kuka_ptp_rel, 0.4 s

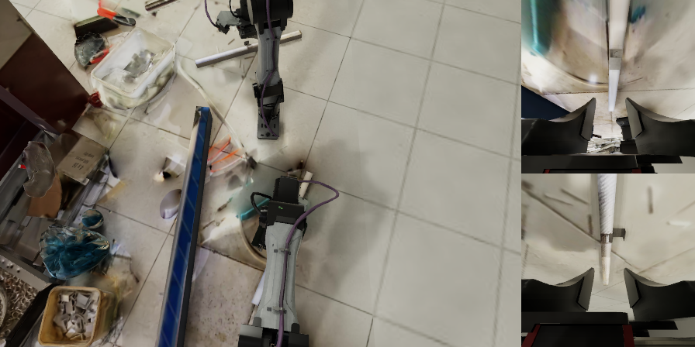R joints -74 93 62 -57 0 -99, 45 -686 66, 2 -2 -100, 43 -90 3, 57. L joints -96 115 90 -64 1 15, -28 53 66, -1 -1 -100, -94 35 1, 57. Camera 1 162 886, 2 -37 -93, -100 -5 0

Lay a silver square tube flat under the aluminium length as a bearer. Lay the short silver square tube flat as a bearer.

R: PTP_REL {A1 0.09, A2 -0.28, A3 -0.25, A4 0.14, A5 0.06, A6 -0.03}
R: GRIP(56.4)
L: PTP_REL {A1 -0.07, A2 0.09, A3 0.22, A4 -0.30, A5 -0.15, A6 0.05}
L: GRIP(56.5)
